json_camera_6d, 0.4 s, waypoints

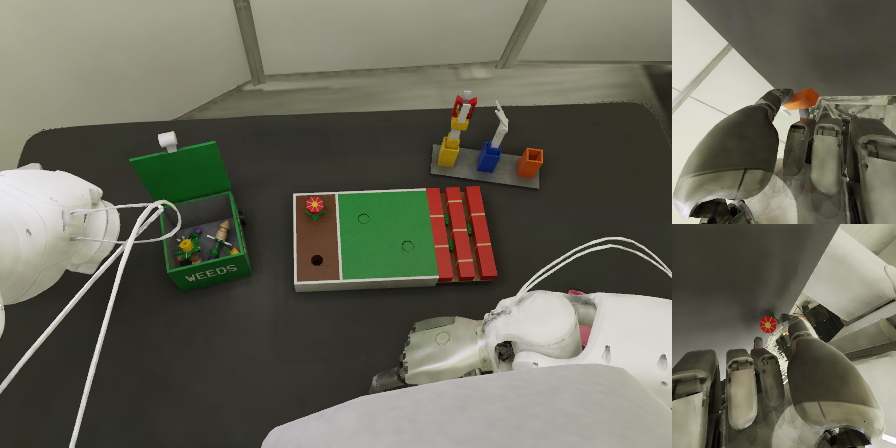R 91 255 693, -33 79 53, 82 51 -26, 43, tips -53 -64 199, -50 -116 200, -28 -73 100, -8 -77 94, 10 -85 84. L -420 -22 735, -8 3 100, -97 21 -9, 16, tips -46 80 192, -46 105 190, -28 77 99, -7 79 94, 11 86 83. Camera 766, 0 -45 -89
{"right": {"position": [0.091, 0.255, 0.693], "rotation": [0.478, -0.344, 0.808, 0.816, 0.515, -0.264], "gripper": 0.043, "thumb": [-0.053, -0.064, 0.199], "index": [-0.050, -0.116, 0.200], "middle": [-0.028, -0.073, 0.100], "ring": [-0.008, -0.077, 0.094], "little": [0.010, -0.085, 0.084]}, "left": {"position": [-0.420, -0.022, 0.735], "rotation": [0.212, 0.977, -0.016, -0.974, 0.210, -0.090], "gripper": 0.016, "thumb": [-0.046, 0.080, 0.192], "index": [-0.046, 0.105, 0.190], "middle": [-0.028, 0.077, 0.099], "ring": [-0.007, 0.079, 0.094], "little": [0.011, 0.086, 0.083]}}

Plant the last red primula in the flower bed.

{"right": {"position": [0.085, 0.267, 0.701], "rotation": [0.475, -0.346, 0.809, 0.819, 0.511, -0.262], "gripper": 0.042, "thumb": [-0.053, -0.064, 0.199], "index": [-0.050, -0.116, 0.200], "middle": [-0.028, -0.073, 0.100], "ring": [-0.008, -0.077, 0.094], "little": [0.010, -0.085, 0.084]}, "left": {"position": [-0.420, -0.022, 0.735], "rotation": [0.211, 0.977, -0.017, -0.974, 0.209, -0.091], "gripper": 0.000, "thumb": [-0.046, 0.080, 0.192], "index": [-0.046, 0.105, 0.190], "middle": [-0.028, 0.077, 0.099], "ring": [-0.007, 0.079, 0.094], "little": [0.011, 0.086, 0.083]}}
